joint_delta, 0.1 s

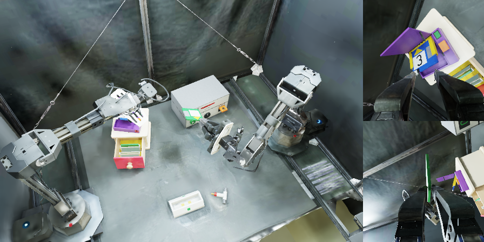R joints 20 15 31 -86 94 -111, 91 -86 213, 97 26 0, -10 37 -92, 5. L joints 21 -5 14 32 70 -12, 233 162 222, 54 -4 -84, -78 -41 -48, 26. Camera -480 242 1075, 56 -24 -80, -39 -92 0

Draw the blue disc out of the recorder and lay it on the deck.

R500500500500500500495 L511475552497447607501
